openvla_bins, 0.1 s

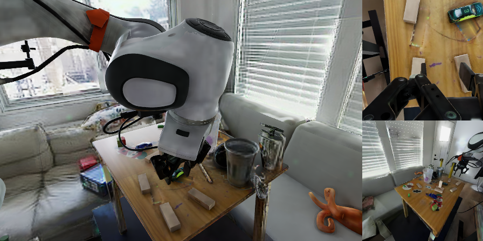R -9 134 490, -14 75 65, 86 -23 46, 49. Camera 416, -4 -92 -39

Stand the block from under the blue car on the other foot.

128 133 123 135 128 132 140
